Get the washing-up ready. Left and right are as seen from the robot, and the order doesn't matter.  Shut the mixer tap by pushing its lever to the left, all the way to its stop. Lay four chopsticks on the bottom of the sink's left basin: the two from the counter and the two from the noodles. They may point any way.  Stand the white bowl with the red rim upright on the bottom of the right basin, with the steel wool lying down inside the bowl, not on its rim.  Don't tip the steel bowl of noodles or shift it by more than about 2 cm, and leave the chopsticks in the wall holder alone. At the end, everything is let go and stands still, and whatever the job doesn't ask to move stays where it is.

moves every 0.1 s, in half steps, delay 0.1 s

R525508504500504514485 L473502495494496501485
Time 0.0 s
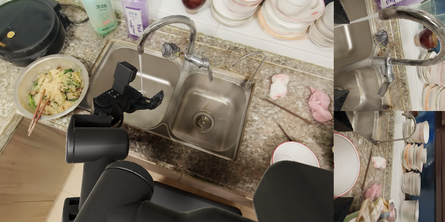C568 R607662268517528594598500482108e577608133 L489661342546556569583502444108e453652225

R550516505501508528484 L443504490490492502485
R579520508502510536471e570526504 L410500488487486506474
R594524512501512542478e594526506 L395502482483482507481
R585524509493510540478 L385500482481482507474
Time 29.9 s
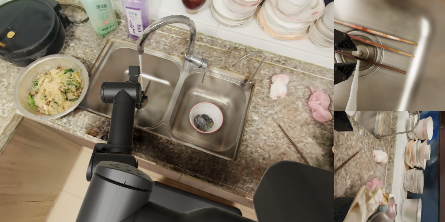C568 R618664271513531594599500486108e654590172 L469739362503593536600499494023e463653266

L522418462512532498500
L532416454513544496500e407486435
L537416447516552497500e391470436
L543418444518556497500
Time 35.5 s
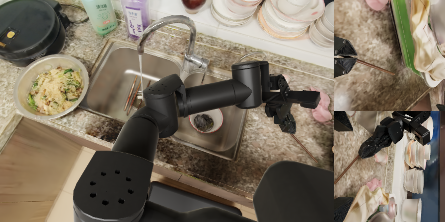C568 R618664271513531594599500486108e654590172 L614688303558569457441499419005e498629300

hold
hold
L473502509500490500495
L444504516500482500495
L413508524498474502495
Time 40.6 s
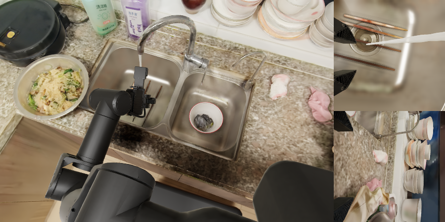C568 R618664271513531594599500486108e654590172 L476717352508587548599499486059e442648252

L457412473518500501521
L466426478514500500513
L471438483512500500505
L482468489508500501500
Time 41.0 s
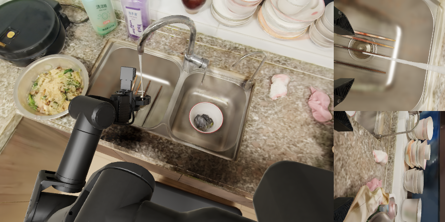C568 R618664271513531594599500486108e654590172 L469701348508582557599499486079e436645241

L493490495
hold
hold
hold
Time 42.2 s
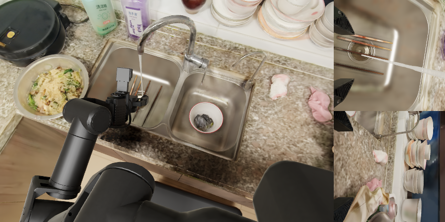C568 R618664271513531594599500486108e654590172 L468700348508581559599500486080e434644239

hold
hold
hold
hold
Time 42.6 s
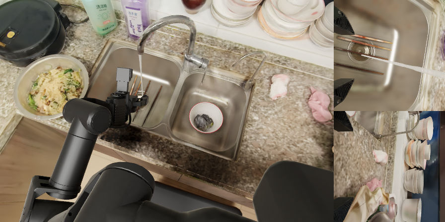C568 R618664271513531594599500486108e654590172 L468700348508581559599500486080e434644239

done
